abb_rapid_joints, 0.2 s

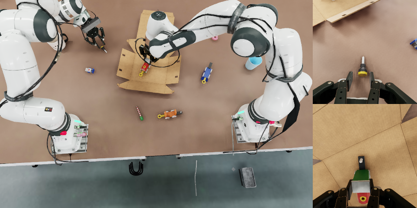R joints 40 37 15 -103 4 145 84, 376 48 62, -9 20 -98, -57 -81 -11, 38. L joints -10 43 2 -96 -27 111 147, 536 353 25, -45 -35 -82, -63 78 2, 40. Camera -255 16 1139, 31 0 -95, -6 -100 -1
T_ROB_R: MoveAbsJ [39.7,37.3,15.4,-102.7,3.9,145.1,83.7], vmax, fine, tool0;
T_ROB_R: g_MoveTo 38.0;
T_ROB_L: MoveAbsJ [-10.4,43.4,1.6,-96.2,-26.7,111.3,147.5], vmax, fine, tool0;
T_ROB_L: g_MoveTo 40.0;

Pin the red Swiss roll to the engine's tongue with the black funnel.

T_ROB_R: MoveAbsJ [39.8,33.5,15.5,-114.2,9.4,160.5,92.3], vmax, fine, tool0;
T_ROB_R: g_MoveTo 0.0;
T_ROB_L: MoveAbsJ [-9.5,42.2,0.2,-99.2,-26.9,114.0,148.4], vmax, fine, tool0;
